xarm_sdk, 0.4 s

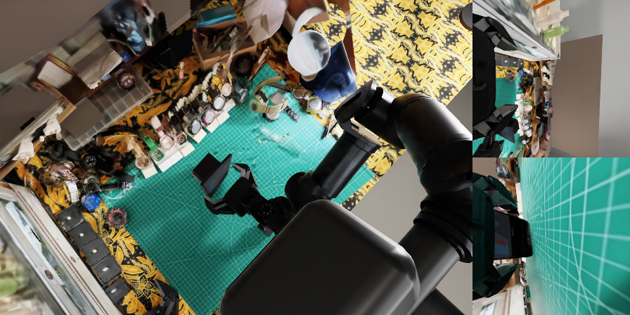R 312 -61 35, 83 10 -55, -6 99 9, 106. L 248 224 276, 94 -17 -28, -17 -98 1, 107. Camera 176 6 1048, 14 -14 -98, -72 -70 0
right.set_servo_cartesian([311.8, -61.0, 35.3, 171.0, 55.9, 176.1])
right.set_gripper_position(847)
left.set_servo_cartesian([247.8, 223.6, 276.1, 178.2, -73.5, -8.2])
left.set_gripper_position(850)

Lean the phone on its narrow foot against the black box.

right.set_servo_cartesian([277.5, -65.5, 56.4, 171.3, 56.1, 176.5])
right.set_gripper_position(849)
